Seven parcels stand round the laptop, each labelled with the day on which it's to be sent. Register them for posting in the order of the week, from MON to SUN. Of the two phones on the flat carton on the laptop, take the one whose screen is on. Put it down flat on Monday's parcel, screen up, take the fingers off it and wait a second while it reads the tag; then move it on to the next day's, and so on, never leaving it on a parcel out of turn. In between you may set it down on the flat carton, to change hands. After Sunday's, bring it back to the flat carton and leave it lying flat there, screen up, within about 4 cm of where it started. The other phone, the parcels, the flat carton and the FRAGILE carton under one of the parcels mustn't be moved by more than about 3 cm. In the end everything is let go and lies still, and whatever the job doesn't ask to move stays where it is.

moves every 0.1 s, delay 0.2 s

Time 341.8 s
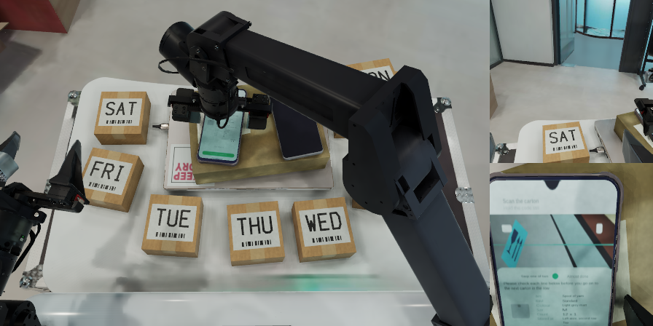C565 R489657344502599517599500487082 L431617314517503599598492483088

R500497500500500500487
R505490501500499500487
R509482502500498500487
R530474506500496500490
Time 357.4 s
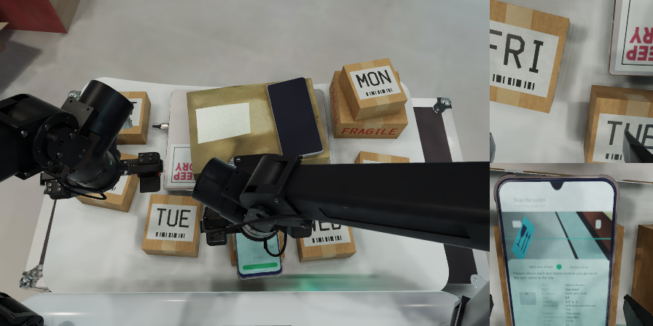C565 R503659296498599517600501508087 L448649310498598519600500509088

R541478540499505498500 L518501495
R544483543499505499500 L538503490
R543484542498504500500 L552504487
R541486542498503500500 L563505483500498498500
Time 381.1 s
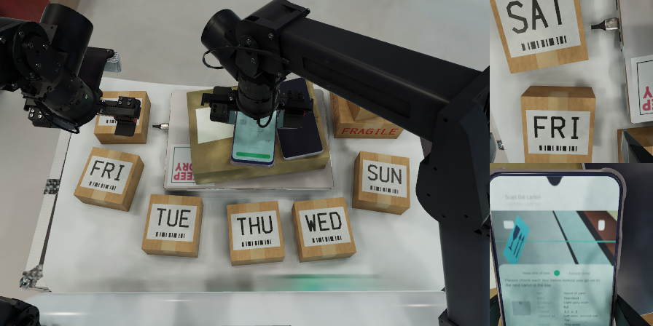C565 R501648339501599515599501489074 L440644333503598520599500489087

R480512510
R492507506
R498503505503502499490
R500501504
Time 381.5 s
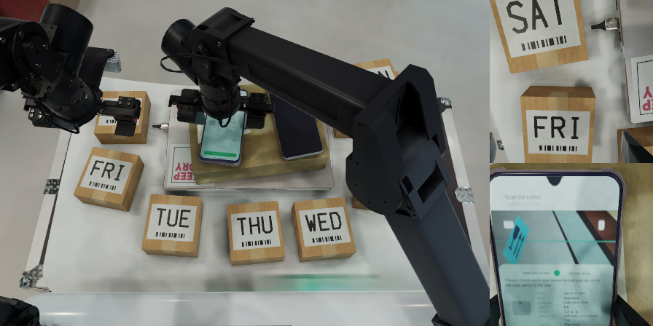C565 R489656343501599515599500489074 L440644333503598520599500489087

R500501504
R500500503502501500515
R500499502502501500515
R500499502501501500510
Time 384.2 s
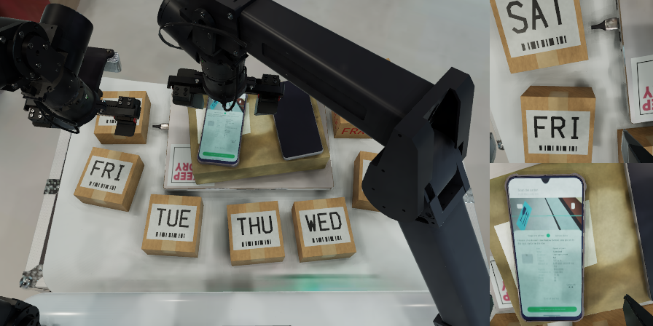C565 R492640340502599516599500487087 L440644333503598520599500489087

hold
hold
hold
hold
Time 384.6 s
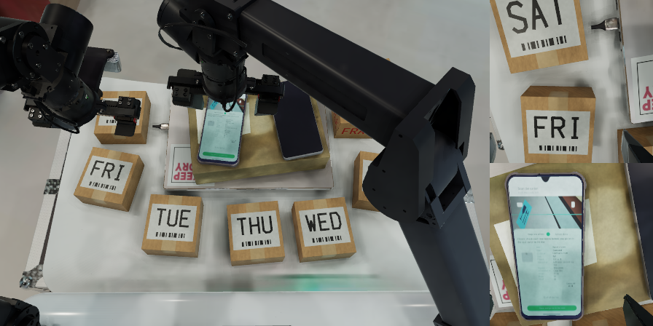C565 R492639340502599516599500487087 L440644333503598520599500489087

hold
hold
hold
hold
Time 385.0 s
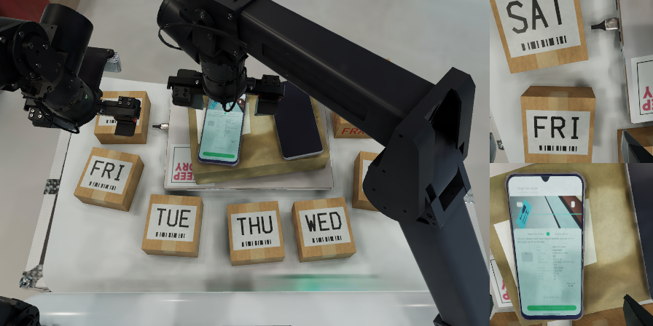C565 R492639340502599516599500487087 L440644333503598520599500489087

hold
hold
hold
hold
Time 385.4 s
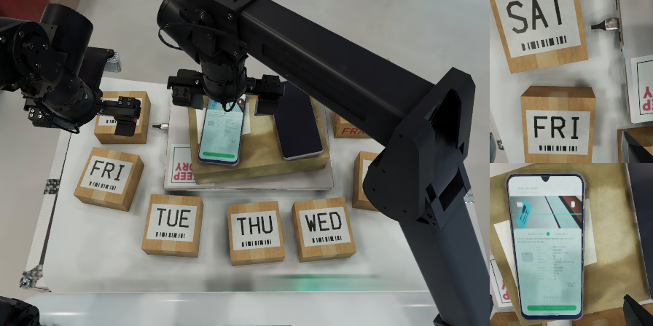C565 R492639340502599516599500487087 L440644333503598520599500489087

done
